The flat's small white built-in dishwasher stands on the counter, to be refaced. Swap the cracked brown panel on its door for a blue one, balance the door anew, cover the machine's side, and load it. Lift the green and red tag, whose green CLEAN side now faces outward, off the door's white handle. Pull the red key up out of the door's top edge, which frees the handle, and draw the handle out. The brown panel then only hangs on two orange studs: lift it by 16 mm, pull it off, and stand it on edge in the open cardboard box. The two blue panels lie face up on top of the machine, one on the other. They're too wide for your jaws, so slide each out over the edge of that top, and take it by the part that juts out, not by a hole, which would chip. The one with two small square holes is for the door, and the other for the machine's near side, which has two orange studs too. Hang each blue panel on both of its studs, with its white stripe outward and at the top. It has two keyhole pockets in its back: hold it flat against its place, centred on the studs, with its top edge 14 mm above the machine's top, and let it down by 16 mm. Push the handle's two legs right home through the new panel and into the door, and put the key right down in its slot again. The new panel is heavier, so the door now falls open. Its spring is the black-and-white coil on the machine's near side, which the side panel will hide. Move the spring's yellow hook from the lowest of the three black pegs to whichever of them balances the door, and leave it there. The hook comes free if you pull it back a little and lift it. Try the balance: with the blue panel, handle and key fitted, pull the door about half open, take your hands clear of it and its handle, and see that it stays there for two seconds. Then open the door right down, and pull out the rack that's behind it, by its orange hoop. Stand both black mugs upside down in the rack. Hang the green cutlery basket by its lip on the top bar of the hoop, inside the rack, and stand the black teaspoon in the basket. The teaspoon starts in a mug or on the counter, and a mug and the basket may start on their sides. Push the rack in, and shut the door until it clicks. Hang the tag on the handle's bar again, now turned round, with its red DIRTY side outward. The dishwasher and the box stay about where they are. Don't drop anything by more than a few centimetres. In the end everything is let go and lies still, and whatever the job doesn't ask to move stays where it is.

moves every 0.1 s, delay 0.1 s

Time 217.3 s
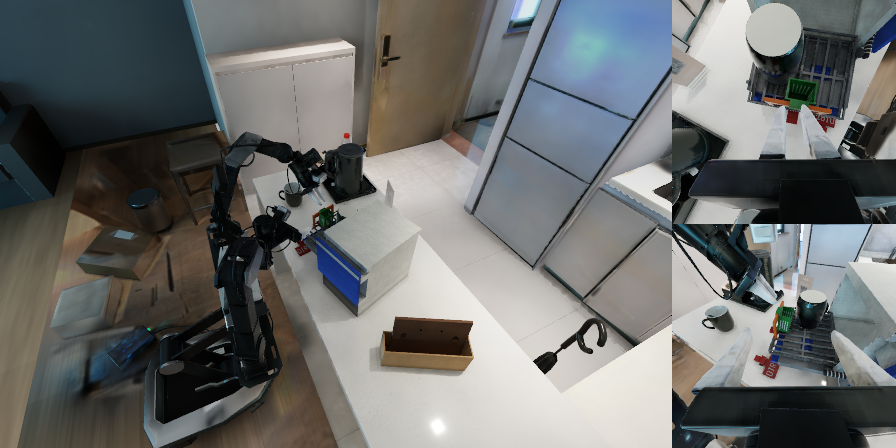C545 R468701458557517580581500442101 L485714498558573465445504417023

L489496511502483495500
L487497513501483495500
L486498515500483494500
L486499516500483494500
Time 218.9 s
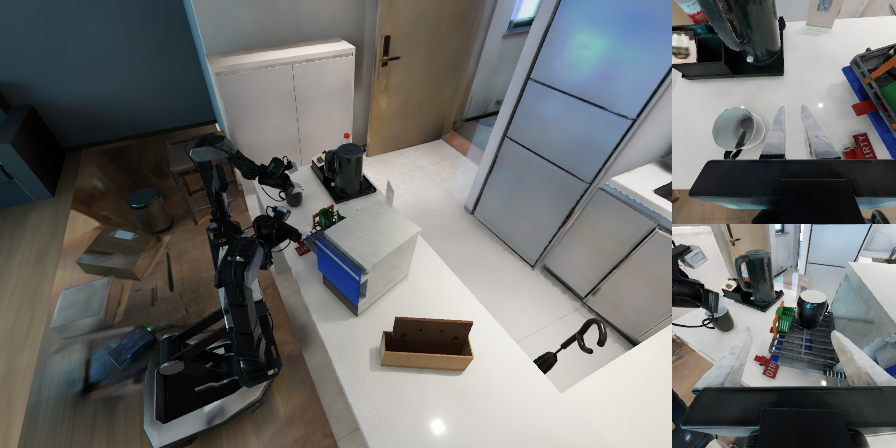C545 R468701458557517580581500442101 L460722531574557536542503409023

L479507520500486495500
L481507516500489497500
L480508515500489498500
L479506517501488496500
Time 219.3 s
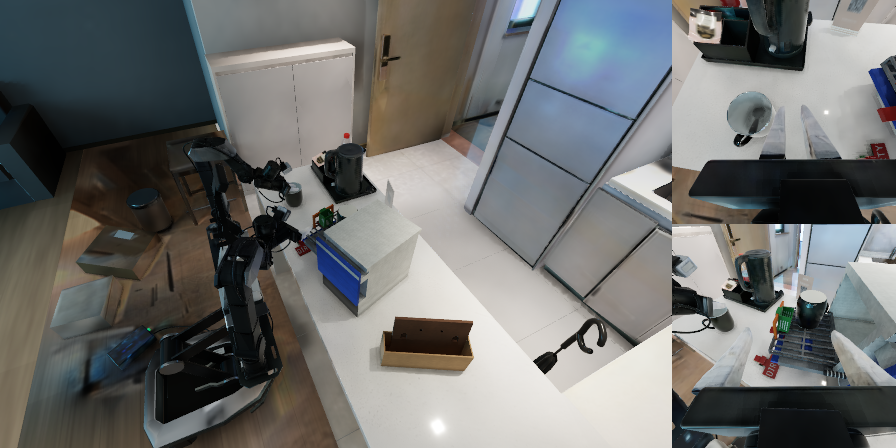C545 R468701458557517580581500442101 L453725537569554548556501417023

L477507516501489497500
L481506512500491498500
L485503510501492497500
L488502508501494498500
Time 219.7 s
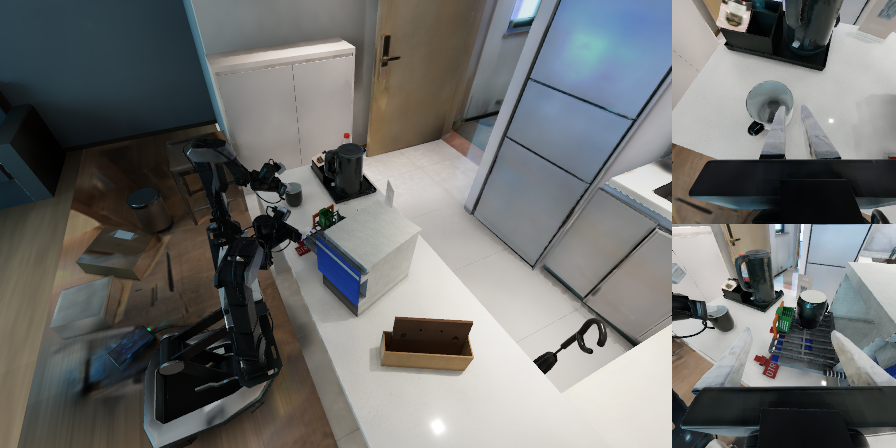C545 R468701458557517580581500442101 L445728543563552558568500427023

L490502506500496498500
L493501505500496498500
L493500504501496498500
L494500504501497499500
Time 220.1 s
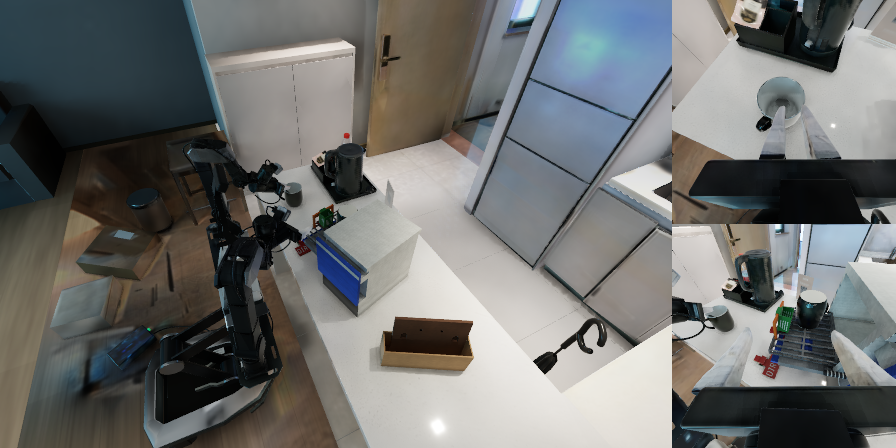C545 R468701458557517580581500442101 L441730545559551563573500431023

L494501503500498499500
L494501504500497498500
L496500503
L498499501
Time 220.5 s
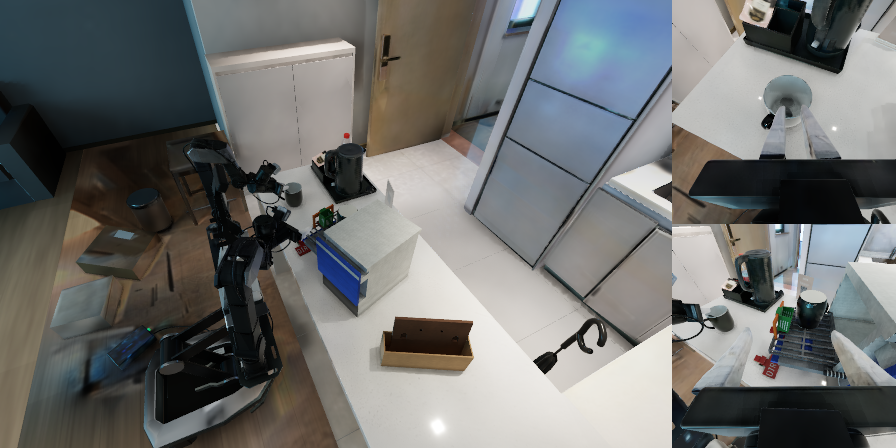C545 R468701458557517580581500442101 L439731547557550565575499434023

hold
hold
L501498500
L501498500
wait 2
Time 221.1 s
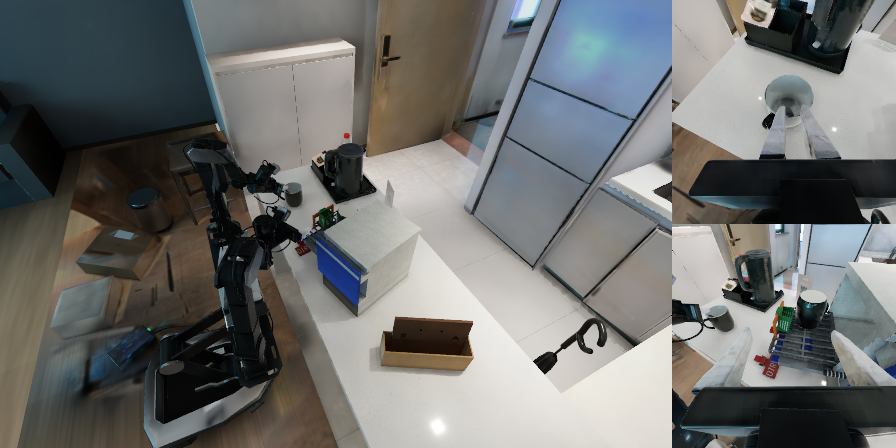C545 R468701458557517580581500442101 L439731547557550565575499434023

hold
L500502501
L501505503
L501508504
L501509504
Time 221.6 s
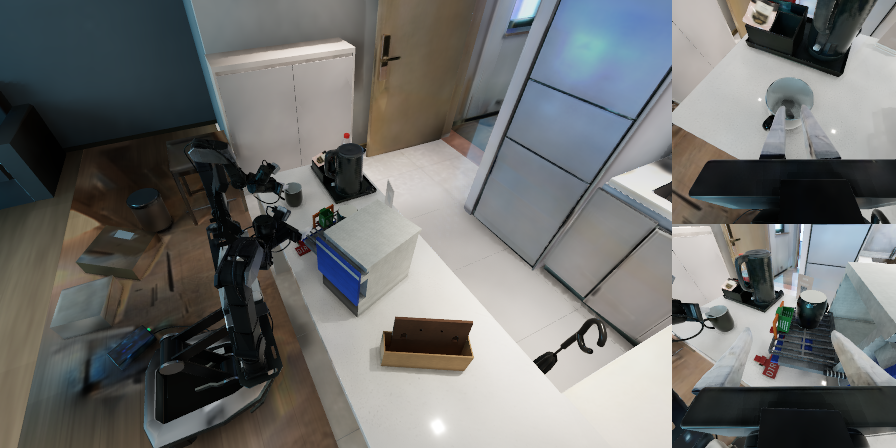C545 R468701458557517580581500442101 L439731548557549566576498435023

L500506503
L500506503
L501507503
L501509503
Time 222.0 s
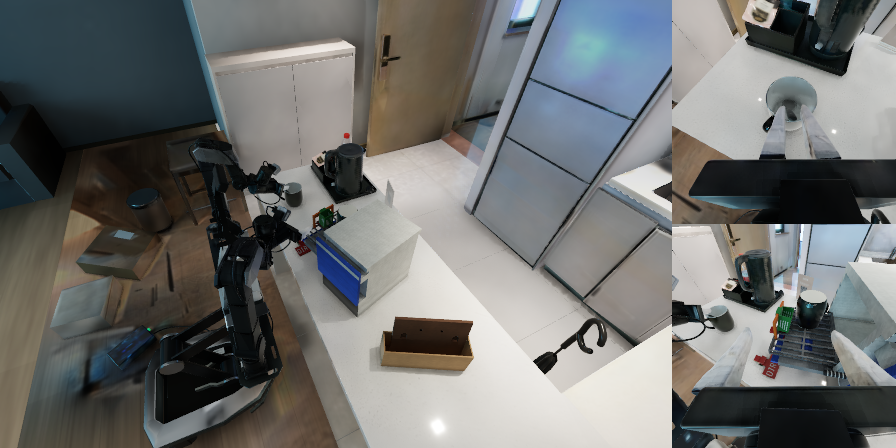C545 R468701458557517580581500442101 L439733549557549566576498435023

L501507502
L500507501
L500508500
L500508500
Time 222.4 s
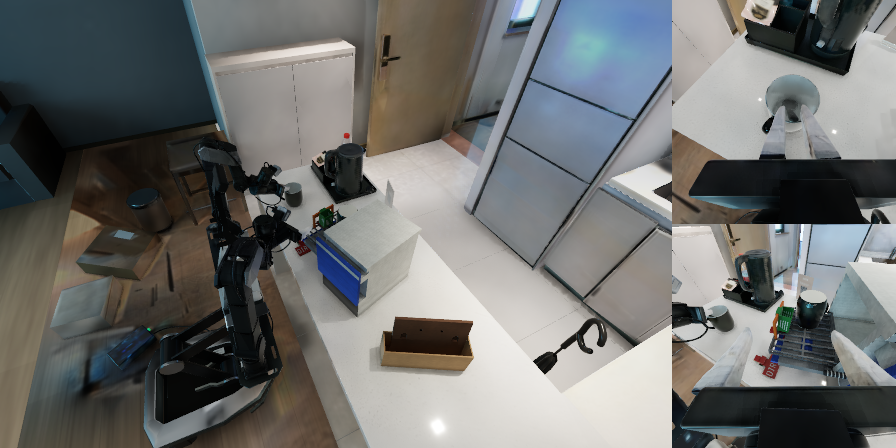C545 R468701458557517580581500442101 L440735550557549566576498435023

L500508500
L500508500
L499507500
L499508500
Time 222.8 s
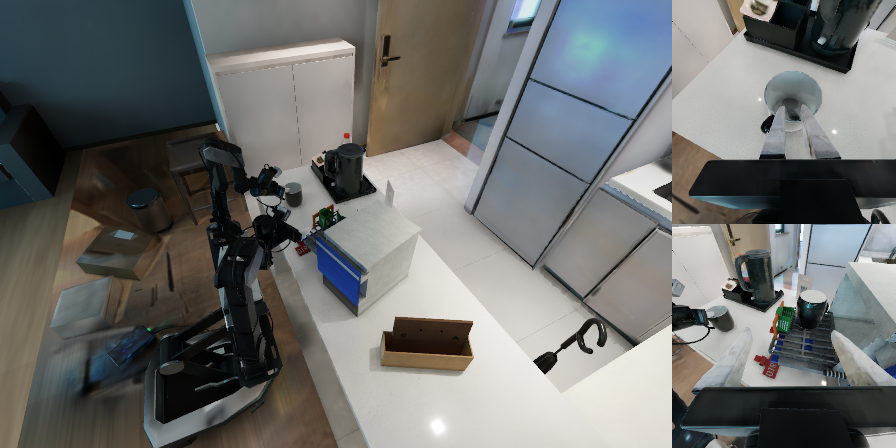C545 R468701458557517580581500442101 L440737550557549566576498435023

L500507500
L500507499
L500505499
L499504499
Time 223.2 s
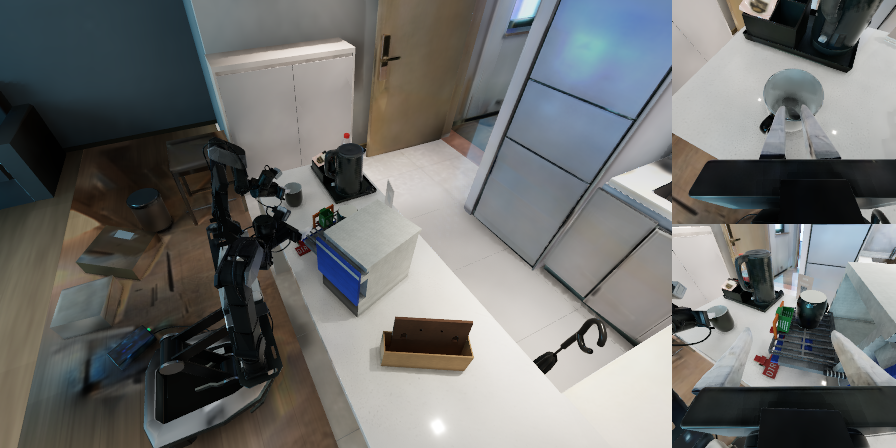C545 R468701458557517580581500442101 L440738550558548566576498435023

L499504499
L498504499
L498504499
L499504499
L499504499
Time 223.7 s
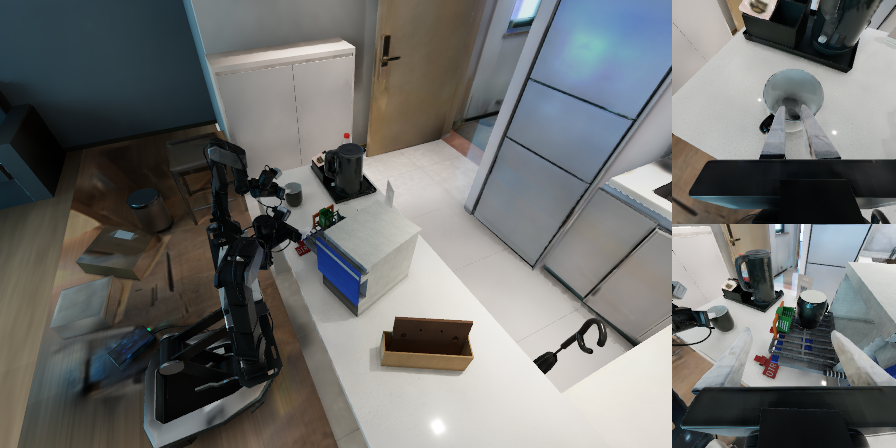C545 R468701458557517580581500442101 L440738550558548566576498435023

L499503499
L498503499
L500500500500500500500
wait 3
L500500500500500500477
L500500500500500500477
L500499500500500500488
L500500500500500500488
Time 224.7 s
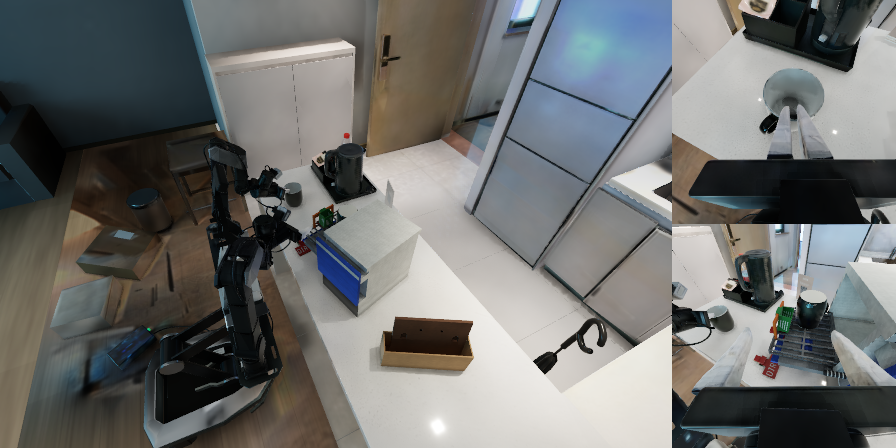C545 R468701458557517580581500442101 L440739550557548566576498435013

L500499500500500500488
hold
hold
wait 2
L501483500
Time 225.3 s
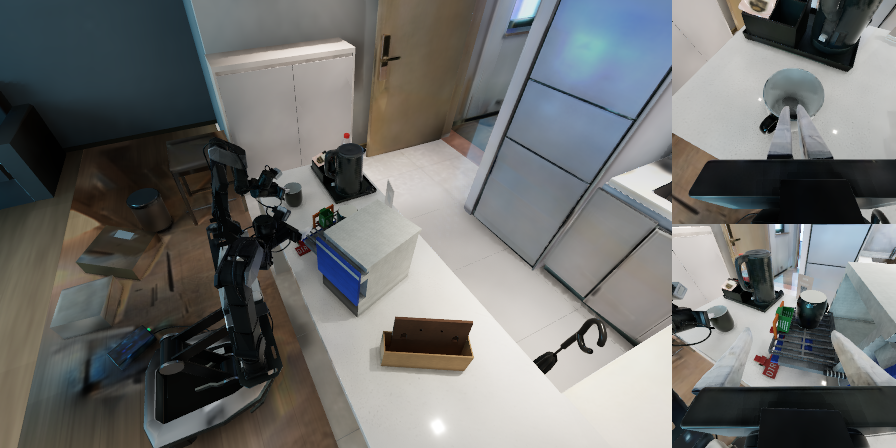C545 R468701458557517580581500442101 L440739550557548566576498435013

L501467500
L502452501501500497490
L507444503502500493490
L507443503502499493490
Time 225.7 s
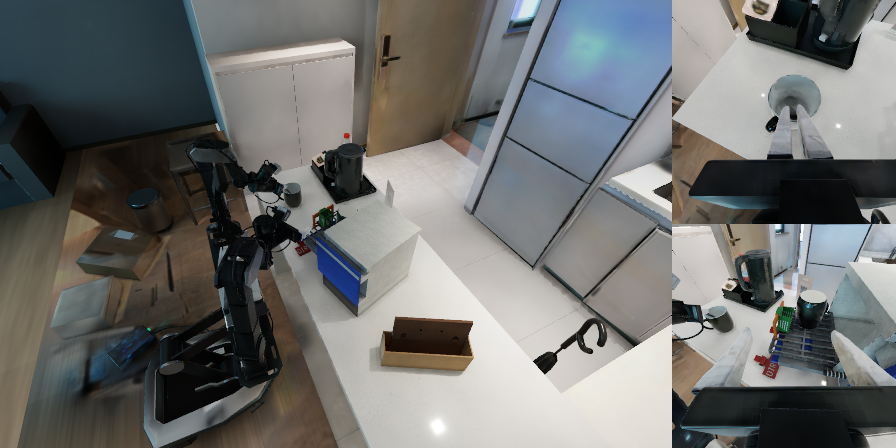C545 R468701458557517580581500442101 L438731549555553565576502434013

L505445503502499494490
L519451497502505497490
L532458491502511499490
L538466486501515501490
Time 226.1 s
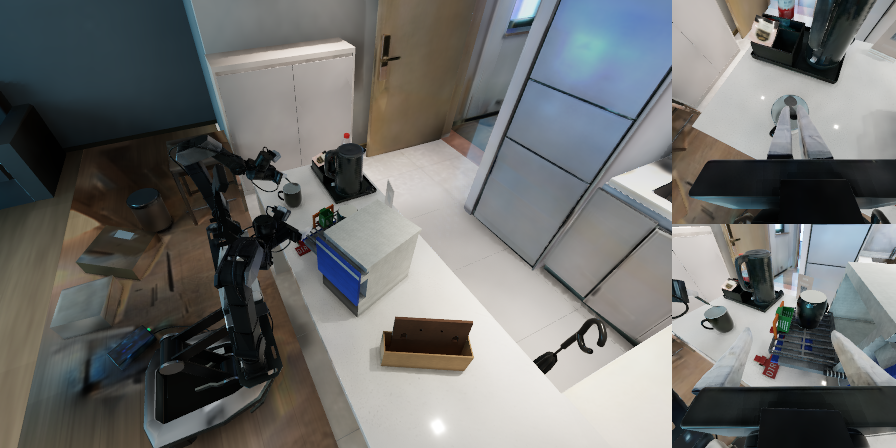C545 R468701458557517580581500442101 L441715549557553563573503432013

L537472484501515502490
L530476487501512500490
L531472484501514500490
L533467480501517502490
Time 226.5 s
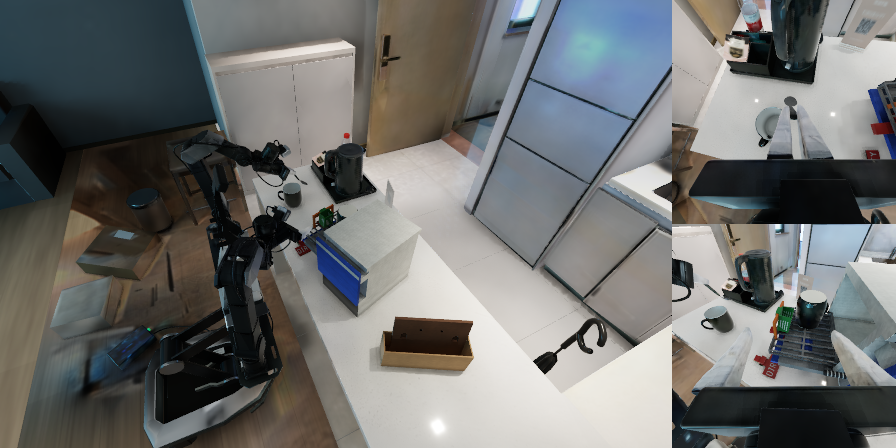C545 R468701458557517580581500442101 L452707543565557551558507419013

L535460475500518501490
L532459473500518500490
L528461470500519500490
L526463469499519500490
